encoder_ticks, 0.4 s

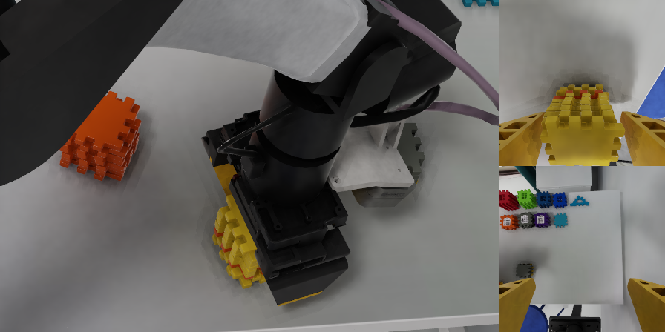R joints -12 77 98 -84 -6 -10, 276 -352 301, 46 1 -89, 0 -100 -2, 94. L joints -63 108 72 -53 0 13, 156 8 29, 1 -2 -100, -97 -25 -1, 73. Camera -247 215 721, 54 -24 -81, -15 -97 19
1909,2929,3166,1089,1980,1930,94,1335,3280,2865,1450,2051,2196,73

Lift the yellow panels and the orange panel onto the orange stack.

1909,2929,3166,1089,1980,1930,94,1337,3289,2864,1452,2047,2199,72
